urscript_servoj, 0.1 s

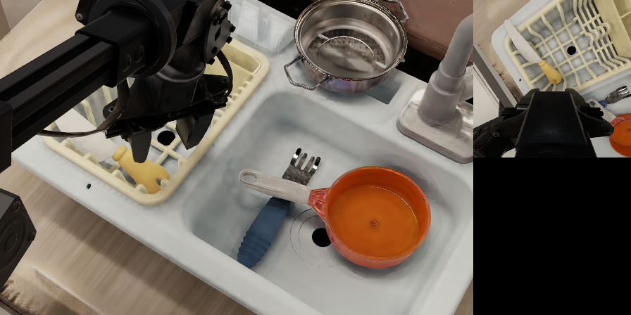R joints 8 1 27 14 67 -56, 256 62 130, -11 17 -98, 83 -53 -19, 36. Camera 14 -158 622, 44 27 -85, 53 -85 0
servoj([0.1422, 0.0146, 0.4684, 0.2367, 1.1752, -0.9691])
rq_move(90)

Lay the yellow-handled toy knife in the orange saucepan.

servoj([0.1504, 0.0894, 0.4224, 0.2885, 1.2205, -1.1294])
rq_move(96)
